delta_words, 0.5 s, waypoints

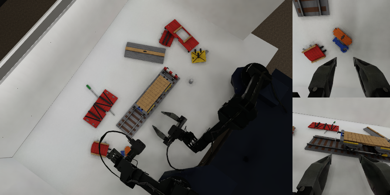R 58 1225 157, -75 29 59, 57 -16 80, 69. L -107 1203 -37, -11 99 1, 75 8 -66, 43. Camera 1280, 0 98 21, 100 0 0

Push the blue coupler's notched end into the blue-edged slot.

R left 3 up 2 tipaway 0 open 1 L left 5 down 66 tipright 6 close 1
